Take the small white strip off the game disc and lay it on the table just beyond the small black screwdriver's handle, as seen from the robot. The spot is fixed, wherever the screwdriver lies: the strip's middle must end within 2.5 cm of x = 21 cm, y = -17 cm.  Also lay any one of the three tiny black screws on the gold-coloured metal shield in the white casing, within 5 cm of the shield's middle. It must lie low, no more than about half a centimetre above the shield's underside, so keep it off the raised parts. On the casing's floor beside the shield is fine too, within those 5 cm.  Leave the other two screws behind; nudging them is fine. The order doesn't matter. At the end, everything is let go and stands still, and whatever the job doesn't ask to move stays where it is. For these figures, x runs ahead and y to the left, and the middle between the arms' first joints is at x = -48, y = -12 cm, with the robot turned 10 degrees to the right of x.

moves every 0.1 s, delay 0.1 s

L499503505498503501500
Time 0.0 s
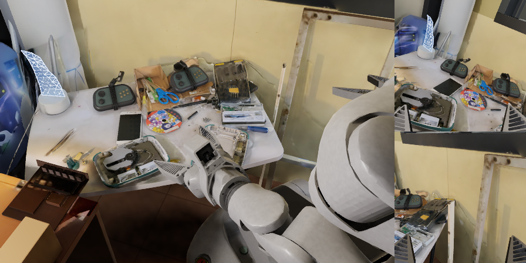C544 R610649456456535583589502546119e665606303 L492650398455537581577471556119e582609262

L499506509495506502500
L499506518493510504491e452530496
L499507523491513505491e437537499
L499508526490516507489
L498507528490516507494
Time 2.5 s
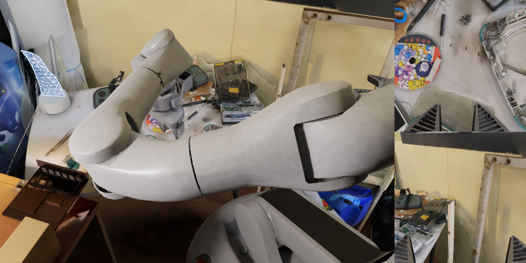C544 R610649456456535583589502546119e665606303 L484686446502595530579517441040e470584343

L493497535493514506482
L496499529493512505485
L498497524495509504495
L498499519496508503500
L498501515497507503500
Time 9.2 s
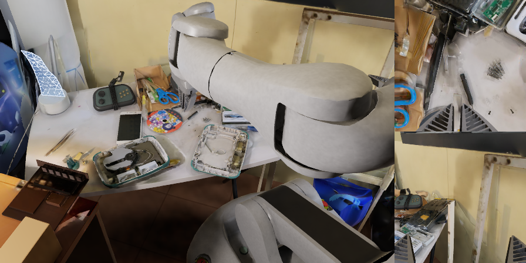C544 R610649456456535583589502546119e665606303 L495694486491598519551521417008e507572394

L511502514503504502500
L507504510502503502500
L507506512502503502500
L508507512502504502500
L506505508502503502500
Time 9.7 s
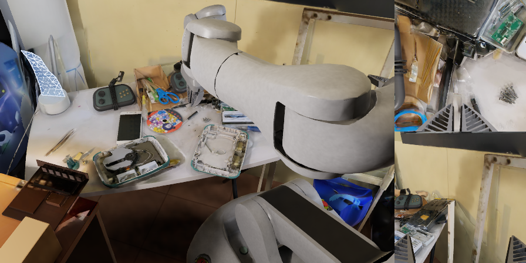C544 R610649456456535583589502546119e665606303 L500695493489596524546527415008e512574396

L503507503
L501508501
L499508501
L501507501
L501507501
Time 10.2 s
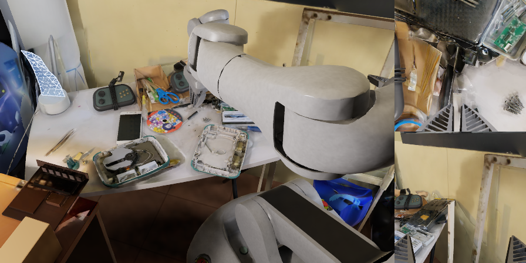C544 R610649456456535583589502546119e665606303 L501698495488596526544528415008e515577397

L500507501
L500507500
L500505500
L499503501
hold
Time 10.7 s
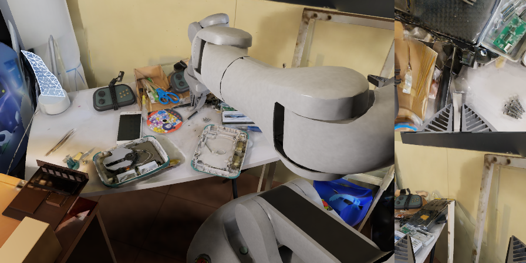C544 R610649456456535583589502546119e665606303 L502701495488596526544528415008e517578398

hold
hold
hold
L500501499499501500514
hold
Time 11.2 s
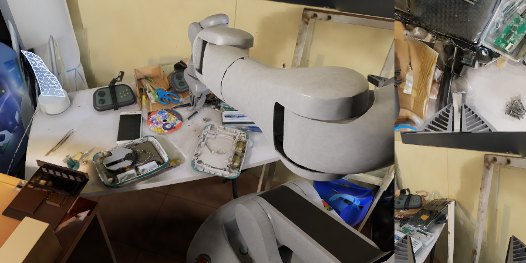C544 R610649456456535583589502546119e665606303 L502701495488596526544528415011e518579398

L500500500500500500496
L500500500500500500495
L499500500500500500495
hold
hold
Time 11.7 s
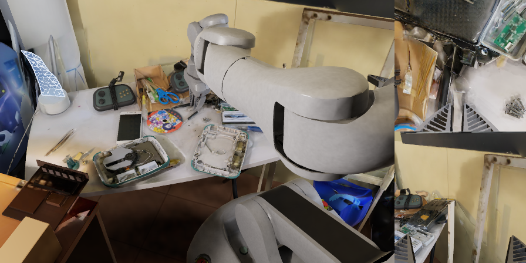C544 R610649456456535583589502546119e665606303 L502701495489596526544528414012e518579398

hold
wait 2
L500490499
L500479498
L497480492499494499500
L497488486497489497500
